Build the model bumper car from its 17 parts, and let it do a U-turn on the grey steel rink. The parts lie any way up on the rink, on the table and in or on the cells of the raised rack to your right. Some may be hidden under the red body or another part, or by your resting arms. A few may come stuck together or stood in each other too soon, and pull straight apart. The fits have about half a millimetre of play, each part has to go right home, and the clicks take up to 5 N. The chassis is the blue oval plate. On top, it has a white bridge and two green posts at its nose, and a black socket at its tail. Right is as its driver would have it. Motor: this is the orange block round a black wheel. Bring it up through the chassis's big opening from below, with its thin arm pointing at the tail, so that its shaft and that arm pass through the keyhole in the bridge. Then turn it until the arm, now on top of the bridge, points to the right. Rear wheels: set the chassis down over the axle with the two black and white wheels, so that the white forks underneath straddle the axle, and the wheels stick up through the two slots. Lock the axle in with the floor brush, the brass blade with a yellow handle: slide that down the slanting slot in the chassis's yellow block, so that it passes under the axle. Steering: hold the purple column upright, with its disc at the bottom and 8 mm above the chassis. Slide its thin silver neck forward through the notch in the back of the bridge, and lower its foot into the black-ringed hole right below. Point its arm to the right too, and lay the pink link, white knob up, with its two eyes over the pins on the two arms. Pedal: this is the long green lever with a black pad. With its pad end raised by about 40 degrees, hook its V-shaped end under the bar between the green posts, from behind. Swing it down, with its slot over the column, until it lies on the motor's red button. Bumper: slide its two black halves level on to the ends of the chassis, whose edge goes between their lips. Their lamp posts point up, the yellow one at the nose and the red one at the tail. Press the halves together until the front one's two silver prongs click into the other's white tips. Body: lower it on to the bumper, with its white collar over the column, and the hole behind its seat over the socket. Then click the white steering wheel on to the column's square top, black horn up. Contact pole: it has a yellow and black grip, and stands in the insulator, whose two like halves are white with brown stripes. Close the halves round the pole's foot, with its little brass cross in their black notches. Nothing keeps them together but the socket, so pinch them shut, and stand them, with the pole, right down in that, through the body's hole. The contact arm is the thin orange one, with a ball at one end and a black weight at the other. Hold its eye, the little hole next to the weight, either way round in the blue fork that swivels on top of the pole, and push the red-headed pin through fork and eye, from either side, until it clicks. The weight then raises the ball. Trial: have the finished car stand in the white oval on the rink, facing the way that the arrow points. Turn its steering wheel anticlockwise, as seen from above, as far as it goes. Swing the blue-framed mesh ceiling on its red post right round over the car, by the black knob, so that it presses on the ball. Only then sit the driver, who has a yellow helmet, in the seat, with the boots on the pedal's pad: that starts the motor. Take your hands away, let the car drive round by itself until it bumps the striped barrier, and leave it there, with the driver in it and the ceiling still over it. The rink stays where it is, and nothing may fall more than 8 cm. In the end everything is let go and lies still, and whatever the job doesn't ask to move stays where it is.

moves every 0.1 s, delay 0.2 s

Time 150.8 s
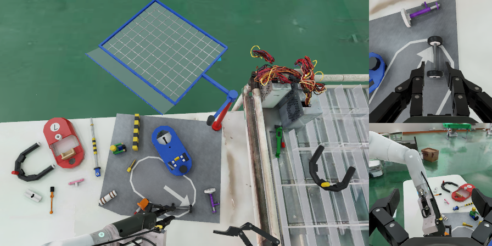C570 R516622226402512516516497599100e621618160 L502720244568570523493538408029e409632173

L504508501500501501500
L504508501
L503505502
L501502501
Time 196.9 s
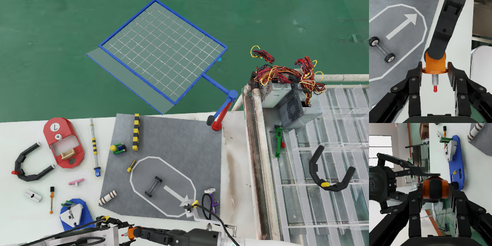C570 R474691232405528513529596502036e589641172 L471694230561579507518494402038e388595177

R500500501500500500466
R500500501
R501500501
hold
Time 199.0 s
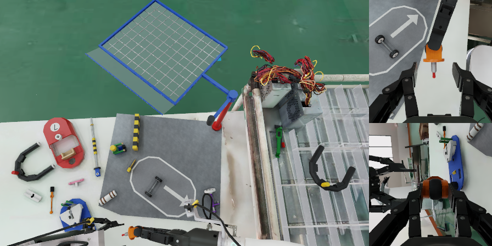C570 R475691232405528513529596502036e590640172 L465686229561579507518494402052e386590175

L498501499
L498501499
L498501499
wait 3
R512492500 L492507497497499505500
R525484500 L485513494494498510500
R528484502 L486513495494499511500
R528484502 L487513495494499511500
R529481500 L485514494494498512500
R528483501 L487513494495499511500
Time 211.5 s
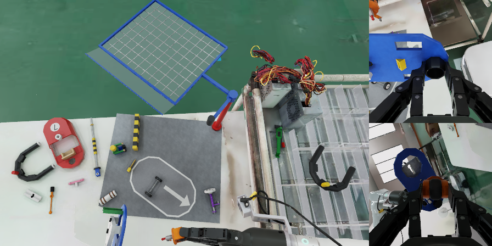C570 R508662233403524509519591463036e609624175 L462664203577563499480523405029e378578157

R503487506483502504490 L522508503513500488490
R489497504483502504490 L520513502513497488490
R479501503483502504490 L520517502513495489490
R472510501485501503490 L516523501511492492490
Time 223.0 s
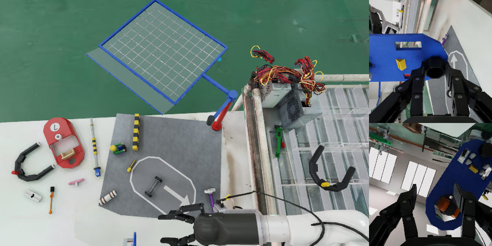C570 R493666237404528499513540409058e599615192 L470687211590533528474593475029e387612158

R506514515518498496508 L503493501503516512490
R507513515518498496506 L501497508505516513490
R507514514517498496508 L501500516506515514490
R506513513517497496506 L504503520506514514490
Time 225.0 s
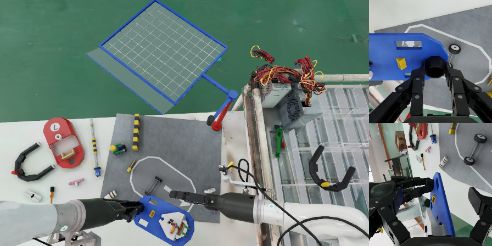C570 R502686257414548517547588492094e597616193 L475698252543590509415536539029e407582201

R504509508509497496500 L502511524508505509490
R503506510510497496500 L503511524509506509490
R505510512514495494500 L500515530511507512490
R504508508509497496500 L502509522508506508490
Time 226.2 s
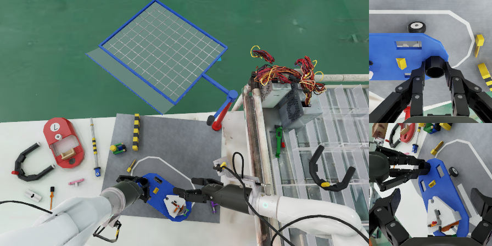C570 R507696267421556525561569539098e594616194 L474715270518594528418498557029e424584210

R503505506506497497500 L502499505
R504506506506498497500 L502499504
R502505505506497497500 L502499504
R503505506506497497500 L502498504
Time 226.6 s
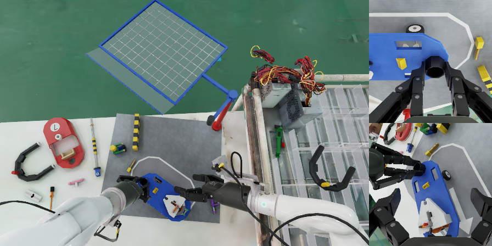C570 R507698269422557526562563546098e593617195 L474715271518594529418498557029e424585210

R502504503503499498500 L502499504
R499499502 L502499504
R502501502 L502499503
R504502501 L502498503
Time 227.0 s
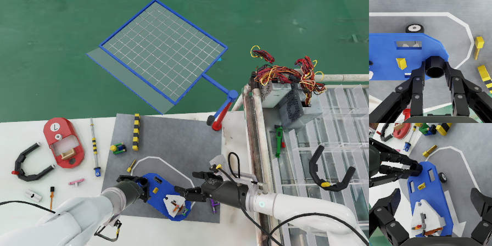C570 R507699270423558527562559552098e593617195 L474715271518594529418498557029e424585210

R502501500 L502498503
R502501500 L501498504
R502502501 L501498504e499504499
R502502501 L501498504
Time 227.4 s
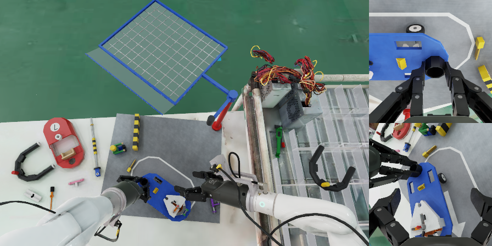C570 R507699270423558527562559552098e593617195 L474715271518594529418498557029e424585210

L500499504
L499500503
R502501501 L499499504
R502501501 L499499504
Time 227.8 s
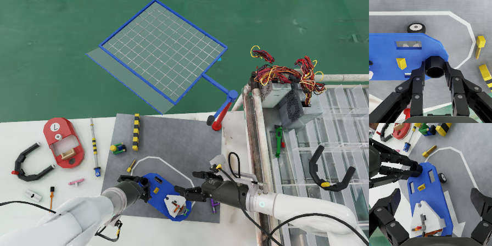C570 R508699270423558527562558552098e593617195 L475715271518594529418498557029e424586210

R502501501 L500498504
R502501501 L500498504
L500499504
L500499504
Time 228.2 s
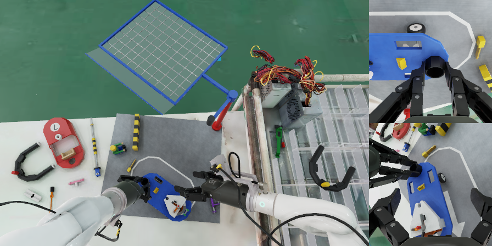C570 R508700270423558527563558551098e593617195 L475715271518594529418498557029e424586210

L500498504
L499502506501499499490
L498507509
L498509509501499498490
L500508507
L502507505
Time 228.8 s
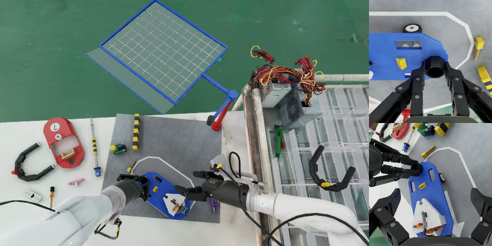C570 R508700270423558527563558551098e593617195 L474718272519594529418499557029e424588210

L500507504
L503506504
L503506504
L503503504
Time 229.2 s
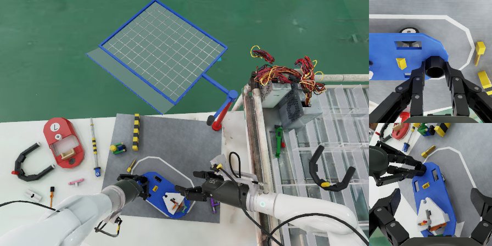C570 R508700270423558527563558551098e593617195 L473721273519594529417499556029e424592209

L502503504e500509498
L502504504e500510498
L499507503
L498507503
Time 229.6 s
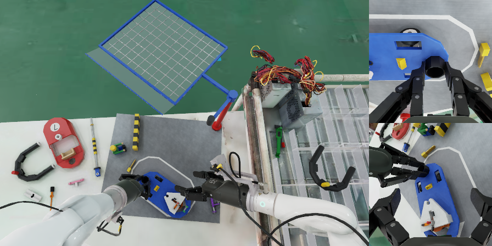C570 R508700270423558527563558551098e593617195 L475723273520593529417500556029e424594209

L500503504
L503499504
L501499504
L501499504
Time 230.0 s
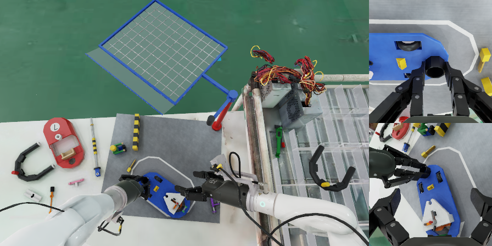C570 R508700270423558527563558551098e593617195 L474725273519594529417500556029e424596209

L501499504
L501499503
L501499503
L501500502
L501500502
L501499502
L500499502
L500500502
L500500502
L501499502
L501499502
L500499502500500500514
L500499502500500500512
L501500502500500500510
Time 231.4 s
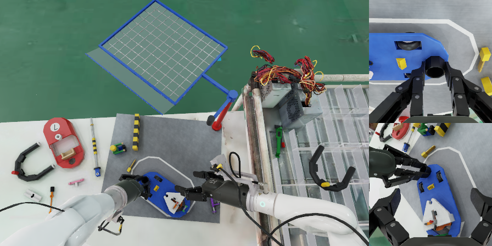C570 R508700270423558527563558551098e593617195 L474725273520594529417500556029e425596209

hold
hold
hold
hold
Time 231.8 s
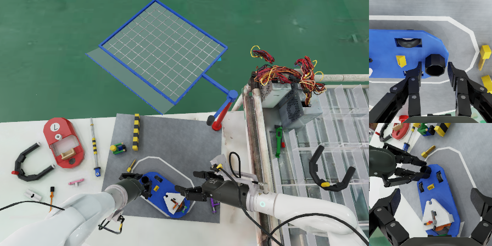C570 R508700270423558527563558551098e593617195 L474725274520593529417500556039e425596209

L498494498
L496487496
L492477495
L490472493
L492479497499493498500
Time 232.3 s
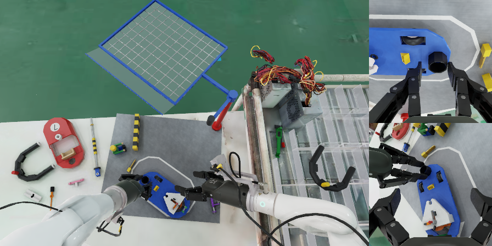C570 R508700270423558527563558551098e593617195 L474720272520594529417500556039e423593209

L494490501497485496500
L496495501496483494500
L498494503497483494500e495503497
L495495505496482494500
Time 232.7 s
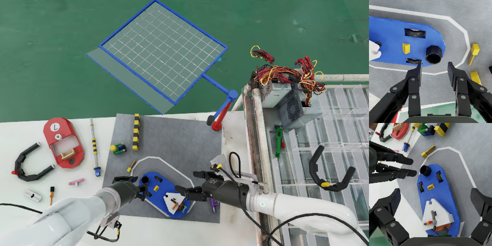C570 R508700270423558527563558551098e593617195 L473715271520594529409507542039e419588208

L495497503496483495500
L495497503496482495500
L496497503497483495500
L496497504497482494500
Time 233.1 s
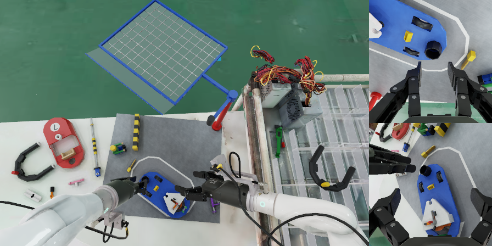C570 R508700270423558527563558551098e593617195 L471713272520594528403516516039e418589207

L496497505497483494500
L496497506496483494500
L495497505496482494500
L496498503496482495500
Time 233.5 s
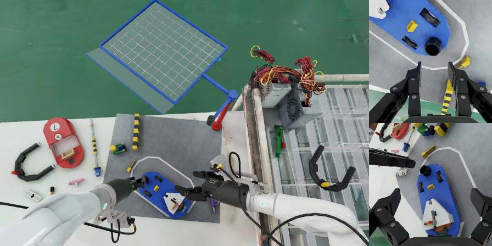C570 R508700270423558527563558551098e593617195 L470712274521593529404525490039e417589207

L497498503497483495500
L496498505497483494496e497504497
L495499506497483494500e496505497
L492500505497482495500
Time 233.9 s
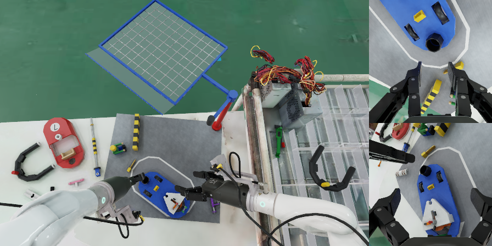C570 R508700270423558527563558551098e593617195 L469711275522593529412532464038e417589207

L493500504497483495500
L494499505497483495500
L495500505497482494500
L496500506497483494500
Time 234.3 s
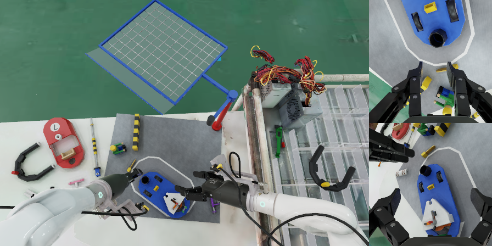C570 R508700270423558527563558551098e593617195 L467712276521593529428535441036e416590206

L495500505497482494500
L495500505497482494500
L495500505497484495500
L494501505497482495495
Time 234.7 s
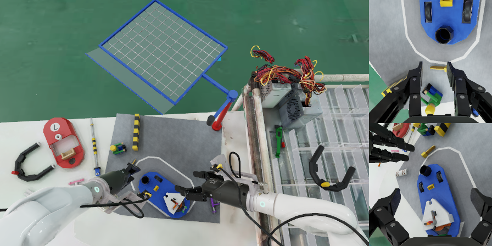C570 R508700270423558527563558551098e593617195 L466712278522593530449537423036e416590206

L496501505497482494495
L497502505498484494495
L496502505497483494500
L495501505497483494500
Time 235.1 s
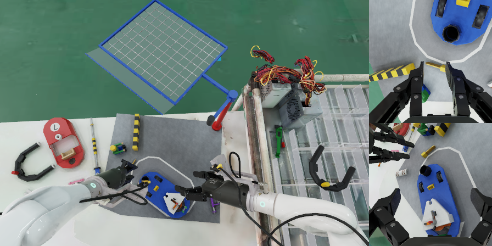C570 R508700270423558527563558551098e593617195 L464712280522592531474536410031e416591206

L495501505497482494500
L497502505497483494500
L495503505498483494500e499508498
L497503504498482494500e499508497
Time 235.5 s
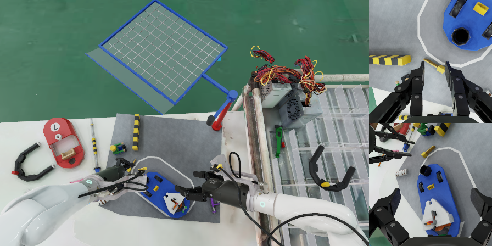C570 R508700270423558527563558551098e593617195 L462713281521592532501533406030e416592205

L495503504497483495500
L495503505497484494500
L497503504497483493500
L497504503497482493500
